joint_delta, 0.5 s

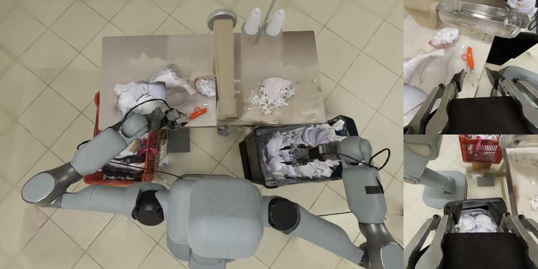R joints -153 21 117 117 35 1 -86, 212 -320 112, -4 57 -82, 100 8 0, 59. L joints 109 5 -66 -130 -69 37 21, 367 156 97, 30 -53 -80, -86 -51 1, 49. Camera 122 51 1138, 16 1 -99, 6 -100 0

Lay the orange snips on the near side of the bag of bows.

R500500500500500500500501 L476470490489514530526501
